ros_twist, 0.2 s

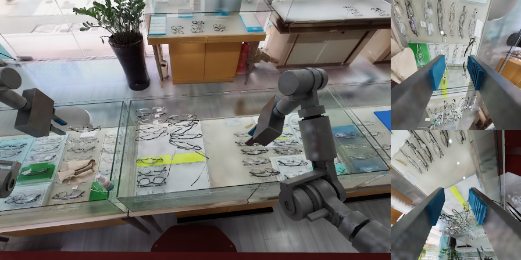R 440 -207 136, 10 24 -97, -92 39 0, 37. L 503 532 104, 22 -6 -97, 96 18 20, 35. Base. Head 0 55. Camera 60 0 704, 59 0 -81, 0 -100 1

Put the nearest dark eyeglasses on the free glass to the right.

right_twist: {linear: {x: 0.000, y: 0.000, z: 0.000}, angular: {x: 0.00, y: 0.00, z: 0.00}}
right_gripper: {position: 0.036}
left_twist: {linear: {x: 0.000, y: 0.000, z: 0.000}, angular: {x: 0.00, y: 0.00, z: 0.00}}
left_gripper: {position: 0.035}
cmd_vel: {linear: {x: 0.002, y: 0.000}, angular: {z: 0.10}}
head: {pan: 0.00, tilt: 0.00}
